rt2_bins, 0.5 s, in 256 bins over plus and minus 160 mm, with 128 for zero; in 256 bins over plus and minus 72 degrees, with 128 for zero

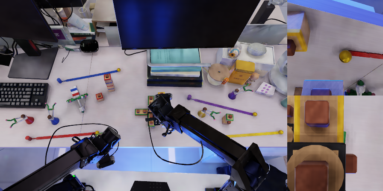R 314 -55 93, 40 3 -91, 14 -99 2, 32. L 211 217 89, 47 18 -86, -35 94 0, 31. Camera 13 3 945, 43 4 -90, 4 -100 -3

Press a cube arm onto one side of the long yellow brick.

0 142 170 123 128 128 120 202 128 128 128 128 128 128 200
